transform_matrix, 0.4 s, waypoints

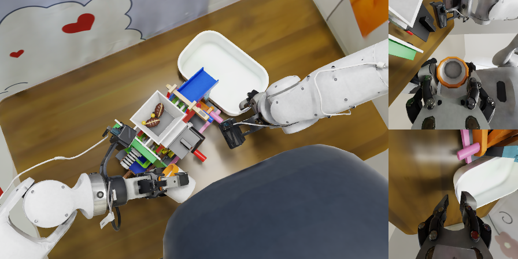R 352 -221 85, 27 9 -96, 96 9 27, 27. L 249 33 283, -18 -88 -43, -21 -40 89, 65. Camera 179 25 1030, 20 -9 -98, -42 -91 0
right matrix: -0.107 0.958 0.266 0.352 0.992 0.085 0.092 -0.221 0.065 0.273 -0.960 0.085; gripper: 0.027
left matrix: 0.961 -0.211 -0.178 0.249 -0.250 -0.395 -0.884 0.033 0.116 0.894 -0.433 0.283; gripper: 0.065

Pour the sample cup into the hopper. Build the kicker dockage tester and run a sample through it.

right matrix: 0.050 0.962 0.270 0.336 0.966 -0.114 0.230 -0.199 0.252 0.249 -0.935 0.083; gripper: 0.028
left matrix: 0.896 -0.422 -0.141 0.223 -0.327 -0.412 -0.850 0.054 0.301 0.808 -0.507 0.242; gripper: 0.025
